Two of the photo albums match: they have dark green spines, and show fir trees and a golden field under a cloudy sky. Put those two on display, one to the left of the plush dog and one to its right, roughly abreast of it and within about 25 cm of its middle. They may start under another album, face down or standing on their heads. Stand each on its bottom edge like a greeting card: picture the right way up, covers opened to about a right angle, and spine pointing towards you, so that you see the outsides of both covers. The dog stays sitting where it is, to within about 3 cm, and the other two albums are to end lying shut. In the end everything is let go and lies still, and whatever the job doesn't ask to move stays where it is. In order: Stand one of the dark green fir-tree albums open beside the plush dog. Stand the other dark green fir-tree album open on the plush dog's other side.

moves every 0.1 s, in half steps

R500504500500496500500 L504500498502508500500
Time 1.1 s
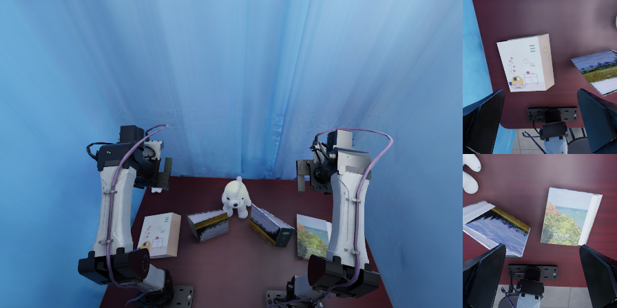C546 R562650347500589546600504494087 L427648353504590544600500491087

R498510500500492498500 L506500497506516497500
R496518498502484498494 L512500495510530497493
R492524499504478498494 L519496490516542497493
R490520495508474497492 L525488488524548496491
R484510495512470497495 L531484485528552496495
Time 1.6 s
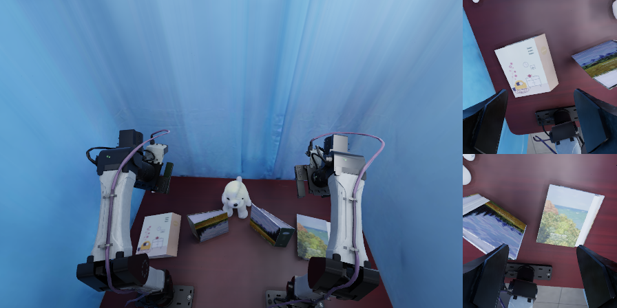C546 R562656346497591542600502502079 L429650352513588545597499474078

R479506494514470499492 L535484487530556493491
R475508494514472499494 L539486489530556493494
R471508489514472501491 L545490486528558494489
R467506485514472503494 L553490481528558494493
R458502482514466505490 L558492473525560492489
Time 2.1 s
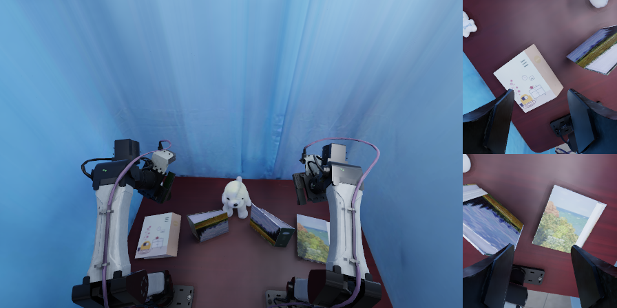C546 R560660343493589545599500516066 L435650348530582549584502446063

R454500478513464507493 L561494466523560490493
R450498474511460509491 L565498462523560490489
R449498472509456509494 L567502460521560488493
R449500470509454511493 L567504458521560488492
R449502464509452511500 L569504460521562488496
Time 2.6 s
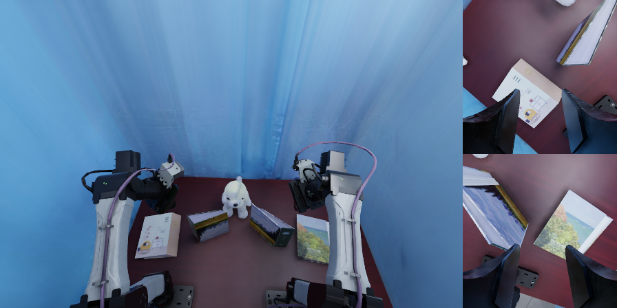C546 R554662339481587546593502536053 L443652342548576545563506423049

R448506462507452511500 L569506458519562488500
R450506460507454509500 L569508458519562486500
R450508460505458510500 L566510456519560484500
R452512460505460510500 L566510454519560484500
R452514460505462510500 L566508454521558482500
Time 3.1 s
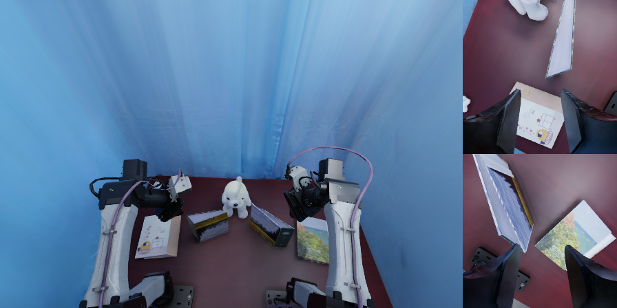C546 R549664335469585543583502556052 L452656338563569534535514407048

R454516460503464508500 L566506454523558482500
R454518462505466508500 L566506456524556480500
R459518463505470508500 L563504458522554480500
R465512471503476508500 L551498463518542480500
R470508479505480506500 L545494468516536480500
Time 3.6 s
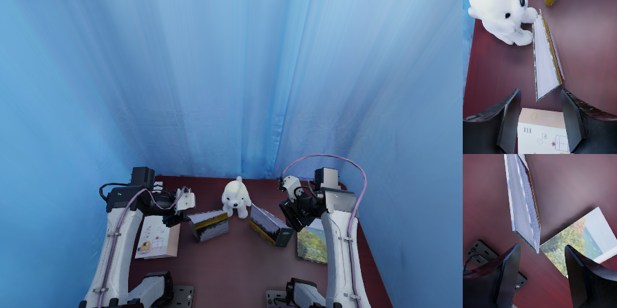C546 R545669330463584539574502567052 L460659334575562523509524403048

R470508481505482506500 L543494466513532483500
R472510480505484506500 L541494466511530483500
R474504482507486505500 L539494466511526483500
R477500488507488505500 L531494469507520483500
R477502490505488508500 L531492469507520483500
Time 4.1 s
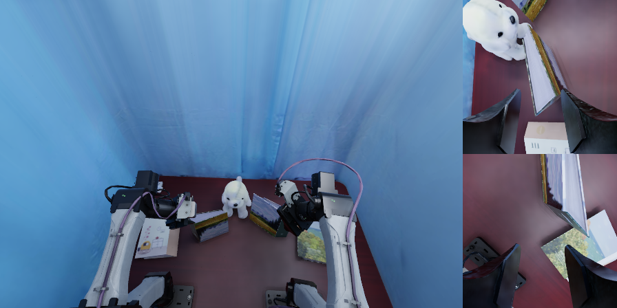C546 R543671328461584537571501571052 L464661332580557517498531405048

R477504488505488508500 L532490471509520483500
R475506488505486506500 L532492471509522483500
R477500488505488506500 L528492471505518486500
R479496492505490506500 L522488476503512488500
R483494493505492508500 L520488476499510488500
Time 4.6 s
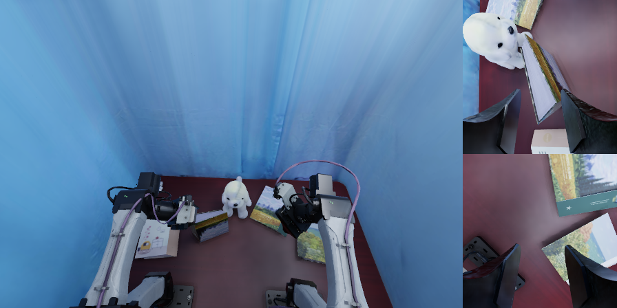C546 R542673327460584536568501573052 L466661331582555514492536407048

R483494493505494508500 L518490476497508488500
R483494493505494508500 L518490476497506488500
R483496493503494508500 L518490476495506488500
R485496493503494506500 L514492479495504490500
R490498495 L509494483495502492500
